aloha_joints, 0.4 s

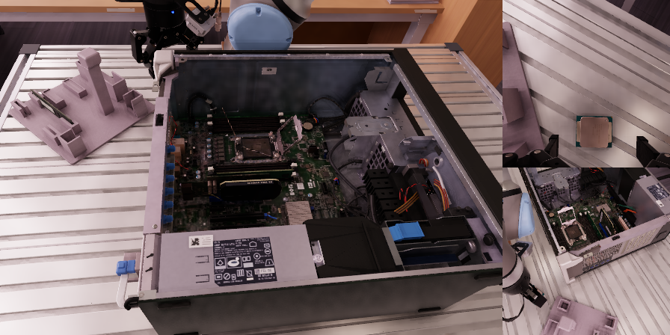R joints -7 -128 158 -121 -92 -125, 106 -194 29, 0 0 -100, -47 88 0, 88. Camera 738 -127 483, -60 13 -79, 12 99 7
[-0.120, -2.241, 2.758, -2.105, -1.602, -2.180, 1.00]

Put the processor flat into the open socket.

[-0.119, -2.216, 2.776, -2.149, -1.602, -2.179, 0.72]
